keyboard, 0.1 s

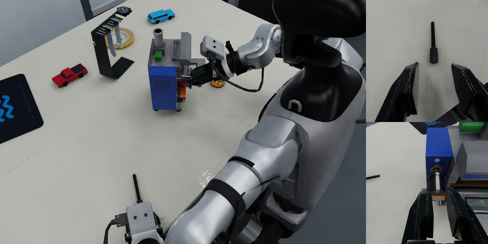R 22 553 568, -87 49 2, 3 1 100, 17. L -92 668 254, -24 53 82, 96 2 27, 38. Camera 711, 0 79 61, 100 0 0

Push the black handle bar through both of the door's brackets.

R> a1 x17 L> x1
